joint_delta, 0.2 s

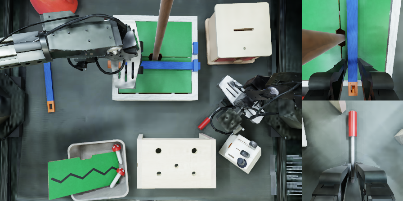R joints -16 -11 63 34 31 -89, 2 -240 15, -23 25 -94, 71 70 2, 7. L joints 15 16 0 -2 67 -164, 113 24 123, 0 -12 -99, -100 1 0, 19. Camera -2 3 701, 3 -3 -100, 0 -100 3

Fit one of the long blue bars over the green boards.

R500500500500500500493 L500500510502493498481
